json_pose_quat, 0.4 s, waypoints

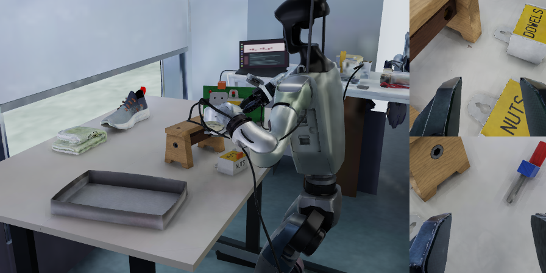R 274 -178 111, 65 52 -56, 60 -80 -4, 51. L 224 96 123, 29 -81 -50, -94 -35 2, 35. Camera -339 1240 549, 45 -83 -33, -88 -47 0
{"right": {"position": [0.274, -0.178, 0.111], "rotation": [0.167, -0.839, -0.272, -0.440], "gripper": 0.051}, "left": {"position": [0.224, 0.096, 0.123], "rotation": [0.291, 0.714, -0.491, 0.406], "gripper": 0.035}}

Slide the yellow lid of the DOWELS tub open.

{"right": {"position": [0.257, -0.171, 0.101], "rotation": [0.206, -0.800, -0.359, -0.436], "gripper": 0.059}, "left": {"position": [0.200, 0.033, 0.109], "rotation": [0.333, 0.673, -0.520, 0.406], "gripper": 0.027}}
